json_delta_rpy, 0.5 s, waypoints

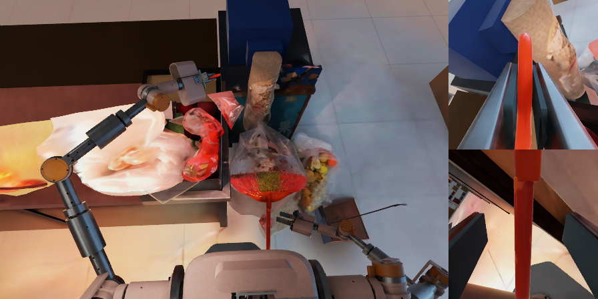R 305 -221 521, 36 88 -30, 55 -46 -70, 53. L 736 91 1052, 57 -68 -46, -79 -31 -53, 8. Camera 59 55 1853, 42 -1 -91, -3 -100 -1

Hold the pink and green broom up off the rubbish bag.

{"right": {"position": {"x": 0.1, "y": 0.0, "z": -0.1}, "grip": 0.67}, "left": {"position": {"x": 42.9, "y": 38.1, "z": -75.4}, "rotation": {"roll": 8.0, "pitch": 3.0, "yaw": 6.4}, "grip": 0.00}}
